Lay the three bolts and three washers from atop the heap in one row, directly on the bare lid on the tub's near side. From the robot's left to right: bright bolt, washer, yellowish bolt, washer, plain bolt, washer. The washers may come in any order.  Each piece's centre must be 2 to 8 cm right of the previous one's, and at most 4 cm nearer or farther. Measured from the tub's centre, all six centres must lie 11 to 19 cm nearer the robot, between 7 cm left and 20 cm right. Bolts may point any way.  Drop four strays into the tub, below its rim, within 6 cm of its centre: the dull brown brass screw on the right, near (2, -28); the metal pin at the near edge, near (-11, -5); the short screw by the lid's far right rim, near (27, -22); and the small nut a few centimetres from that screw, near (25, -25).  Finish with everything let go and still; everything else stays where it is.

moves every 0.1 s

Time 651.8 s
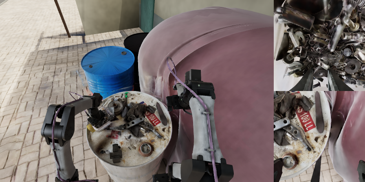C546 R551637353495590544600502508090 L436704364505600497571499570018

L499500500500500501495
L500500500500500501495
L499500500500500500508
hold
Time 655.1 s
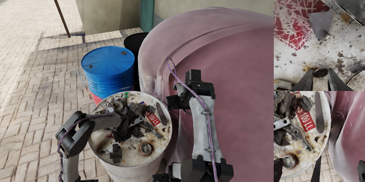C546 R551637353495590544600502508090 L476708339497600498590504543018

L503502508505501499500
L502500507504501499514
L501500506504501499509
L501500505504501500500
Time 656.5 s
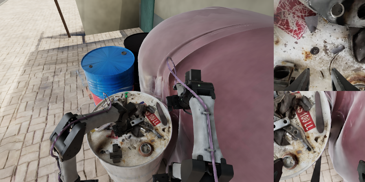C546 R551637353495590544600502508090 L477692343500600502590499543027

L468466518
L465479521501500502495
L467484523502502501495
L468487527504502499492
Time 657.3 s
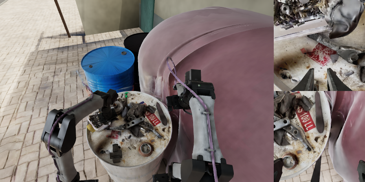C546 R551637353495590544600502508090 L455686358499600501588500548016

L469495532503503500500
L470495530502503500500
L470494532503503500500
L469494532503503499500
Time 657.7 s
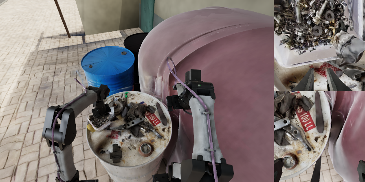C546 R551637353495590544600502508090 L444686367499600501588500548016

L470494530503503499500
L469498530502503499500
L471502529502503500500
L474504527502503500500
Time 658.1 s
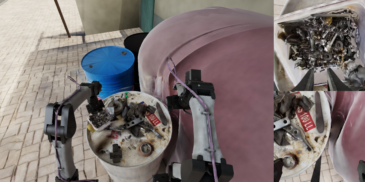C546 R551637353495590544600502508090 L433688376499600501587500549016

L482502519502503500500
L491505513503503499500
L496508509503503499500
L498512508504502499500
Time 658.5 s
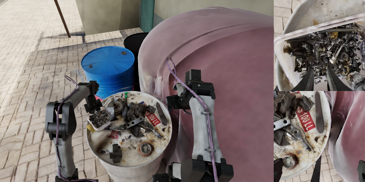C546 R551637353495590544600502508090 L430690378499600501588500547016

L498515508503501499500
L497514508503500500500
L498511510504500499500
L498509509504500499500
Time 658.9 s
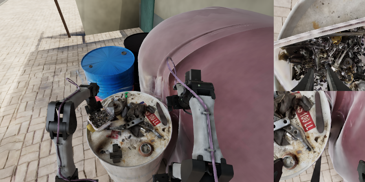C546 R551637353495590544600502508090 L429695378499600500588501547016

L497509509504500500500
L497509509504500500500
L497509508504501500500
L498505507503501500500
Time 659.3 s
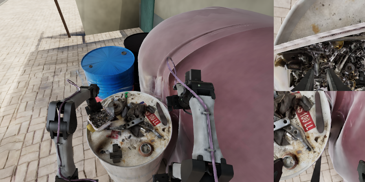C546 R551637353495590544600502508090 L429697379499600501588500547016

L498502507504500500500
L498501507504500500500
L498500507504500500500
L498499506503500500500
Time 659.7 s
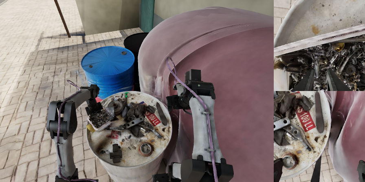C546 R551637353495590544600502508090 L429698379499600501588500547016

L498498507503500500500
L498498506503500500500
L498498506503500500500
L498498506503500500500
L498498506503500500500
L498498506503500500500
L499498506503500499500
L499498505
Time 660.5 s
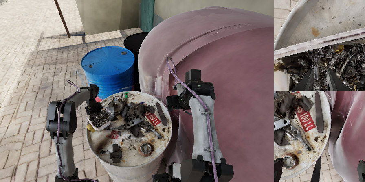C546 R551637353495590544600502508090 L428698380500600502588499547016

L500499504
L500499503
L501499502
L501499502
L501498501
L501499501
L501499501
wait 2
L501498501
hold
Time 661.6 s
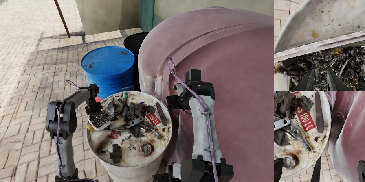C546 R551637353495590544600502508090 L428698380500600503588499547016

hold
L500501499499500500500
L500504497
L500505497498500500500
L500508496497500500500
L500509497497500500500
L500509497497500500500
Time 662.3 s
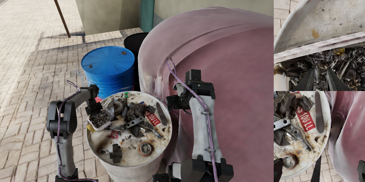C546 R551637353495590544600502508090 L428699380500600502588499547016

L500509497497500500500
L500510496496501500500
L500508497497500501500
L500509496497500501500
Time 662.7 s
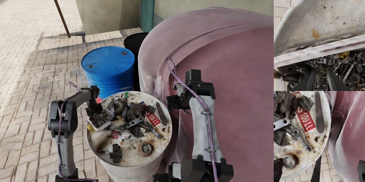C546 R551637353495590544600502508090 L428702379500600500589500547016

L499509496497500501500
L500507497
L500510496496500500500
L500511495496500500500
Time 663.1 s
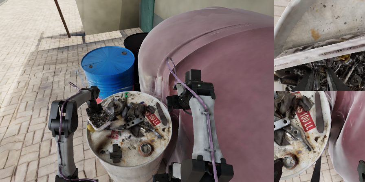C546 R551637353495590544600502508090 L428703379500600499589500547016

L500500500500500500500
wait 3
L500500500500500500495
L500500500500500500495
L500500500500500500495
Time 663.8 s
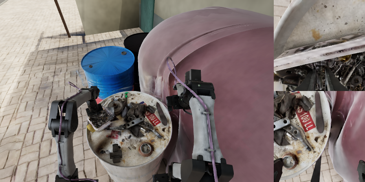C546 R551637353495590544600502508090 L428703379500600499588501547011

L501500500500500500495
L501500500500500500495
L502500501500500500495
L502500501500500500495
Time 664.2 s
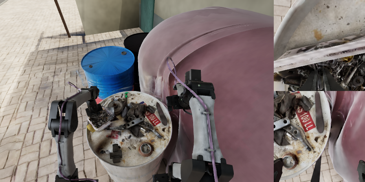C546 R551637353495590544600502508090 L428703379500600498588501547007

L502500501500500500495
L502500501500500500508
hold
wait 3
L501480501501502500500
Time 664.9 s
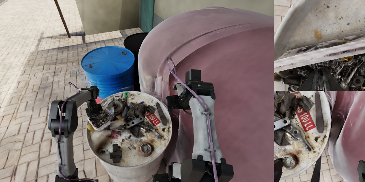C546 R551637353495590544600502508090 L428702379500600498588501547007

L501460501501504500500
L510447491501506500500
L519442479501508500500
L528455464500508501500
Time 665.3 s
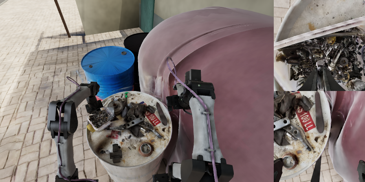C546 R551637353495590544600502508090 L432692379501600500590500543007

L532467460501508501500
L530482458500506501500
L527491460500504501500
L526493465501503501500
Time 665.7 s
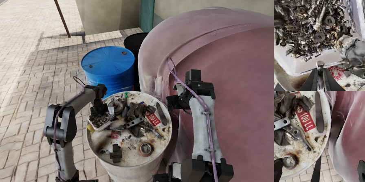C546 R551637353495590544600502508089 L443687366500600497594501533007

L527491468503503501500
L528489471505503501500
L528490471505502500500
L527491471505502500500
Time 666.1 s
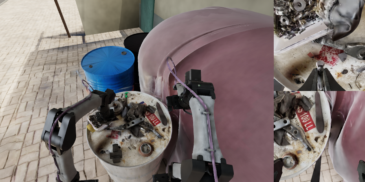C546 R551637353495590544600502508089 L454687356499600498596501527007

L527493471505501500500
L527495470505502501500
L526496471505501501500
L519509478505501501500
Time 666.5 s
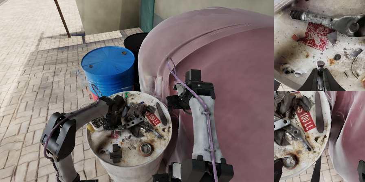C546 R551637353495590544600502508089 L465688346499600499598502520007

L512521485505501500500
L506528491505501500500
L503532499506502500500
L502534505506503499500
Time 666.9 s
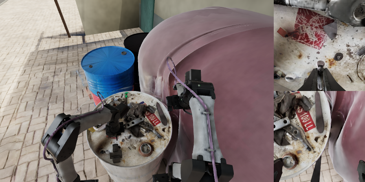C546 R551637353495590544600502508089 L467697341498600500598502518007

L502532505505503500500
L500528505504502500500
L500519505504502500500
L500513504504502500500
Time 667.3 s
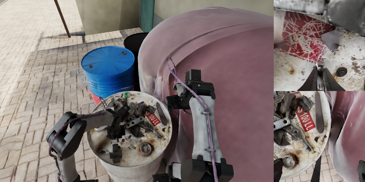C546 R551637353495590544600502508089 L468706342499600501599501517007

L499508502503502501500
L497505501502501501500
L496503499502501502520
L495502498501501502520
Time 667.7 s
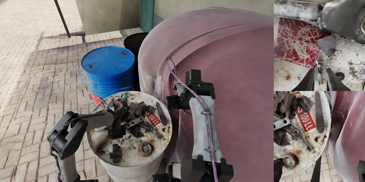C546 R551637353495590544600502508089 L468707343500600503599499517020

L495502497501501502511
L495502497
L495502497
L495502497
L495485497500502503500
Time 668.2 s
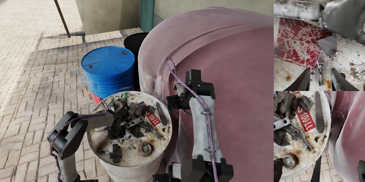C546 R551637353495590544600502508089 L468707343499600503599500517026

L496467497499502503500
L496446500498503503500
L495429504498503502500
L481438508497503502500
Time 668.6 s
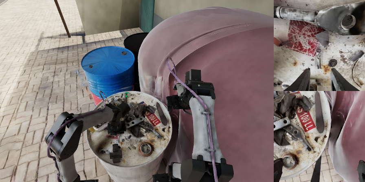C546 R551637353495590544600502508089 L469694345499600503599501514026

L466456508495503504500
L457474507493503505500
L456484509493504505495
L460488514495505504495
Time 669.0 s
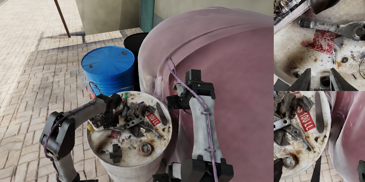C546 R551637353495590544600502508089 L458686350496600499599504514023

L461492517495505503495
L460496519495505503495
L459497519495505503495
L461497519496506503500
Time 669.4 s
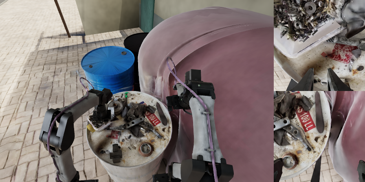C546 R551637353495590544600502508089 L445686357494600495599506512017

L462501519496506503500
L464505519495506503500
L466508517495505503500
L476505510496504502500
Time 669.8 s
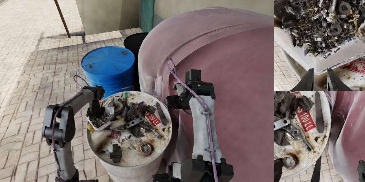C546 R551637353495590544600502508089 L434689364492599492599509509016

L486509504497504502500
L493511501498503501500
L496515501498503501500
L496517500
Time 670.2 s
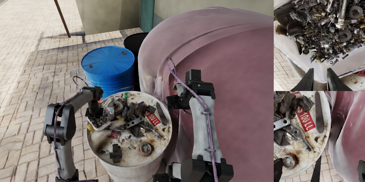C546 R551637353495590544600502508089 L432692364491599490599510506016

L497516500
L497513500
L497511501
L497511501
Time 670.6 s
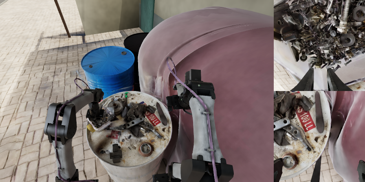C546 R551637353495590544600502508089 L432696364490599490599510505016

L497511501
L496511501
L496508500
L496505499
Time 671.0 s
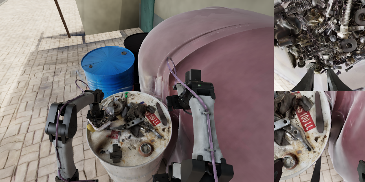C546 R551637353495590544600502508089 L432698365490599490599510504016

L496503499
L496502499
L496502498
L496502498
L496502498
L496502498
L496502498
L496502498
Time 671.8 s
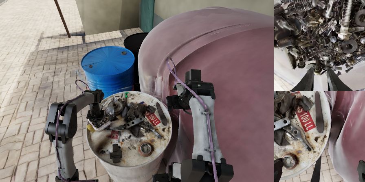C546 R551637353495590544600502508089 L432698365490599490599510504016

L497502498
L498501499
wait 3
L498502500499500502500
L496504501
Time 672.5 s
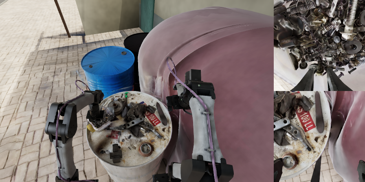C546 R551637353495590544600502508089 L431699365489599489599511505016

L497506500498500502500
L498506500498500502500
L499504500
L500503500499500501500
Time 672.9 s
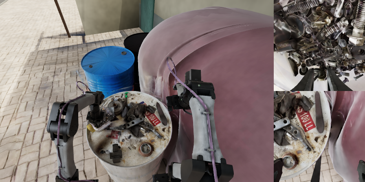C546 R551637353495590544600502508089 L430702364488598487599513504016

L500504500499500500500
L501504500
L500505499498500500500
L500506499498500500500
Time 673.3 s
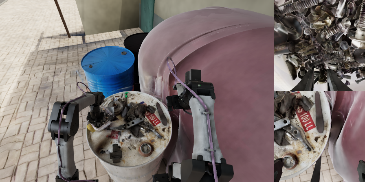C546 R551637353495590544600502508089 L430703364487598485599513504016

L500505499
L500505499498500500500
L500507498497500500500
L500507498
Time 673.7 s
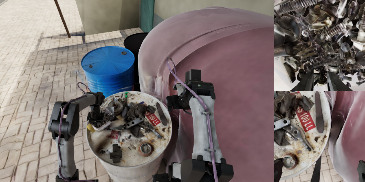C546 R551637353495590544600502508089 L430704363487598484599514503016

L500500500500500500500
hold
L500499500
L500498500
hold
L500498500500500500495
L500499500500500500495
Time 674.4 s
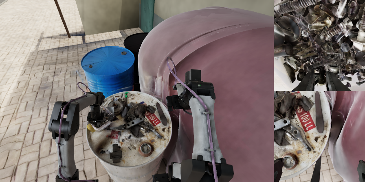C546 R551637353495590544600502508089 L430704363487598484599514503013

L500498500500500500494
L500498500500500500495
L500498500500500500495
L500498500500500500495
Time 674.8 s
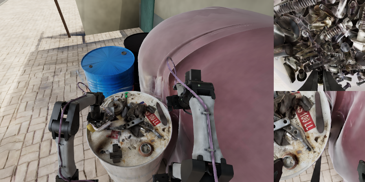C546 R551637353495590544600502508089 L430704363487598484599514503007

L500499500500500500495
L500498500500500500495
L500498500500500500506
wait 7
L500478505501500499490
L500457511502500498494
L507443503504500497495
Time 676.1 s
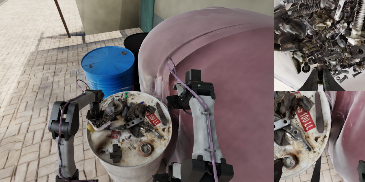C546 R551637353495590544600502508089 L430698366487598486599513504006

L515439491505500496495
L522456468503500496495
L528471461503499495495
L532487456503499495495
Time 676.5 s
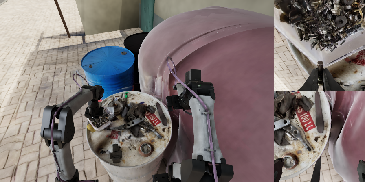C546 R551637353495590544600502508089 L434685359489599490599512502006

L524496469502497496495
L524498474504497495495
L526497476507496494495
L530497469507496494495
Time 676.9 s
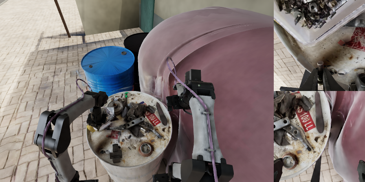C546 R551637353495590544600502508089 L440686347490599489599511501006

L527495479507497494495
L525506484508496494495
L522519484507496494495
L521527480507496494495
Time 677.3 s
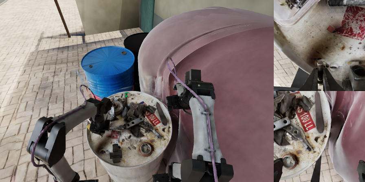C546 R551637353495590544600502508089 L446689338491599491600509502006

L519531491508497493495
L515535503510496492495
L512529511510496492495
L512525512509497493495
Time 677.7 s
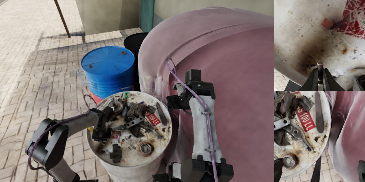C546 R551637353495590544600502508089 L448699335494600495600506502006

L512523513508498493495
L510521509506498495495
L508519506504498496495
L508511506503498496495
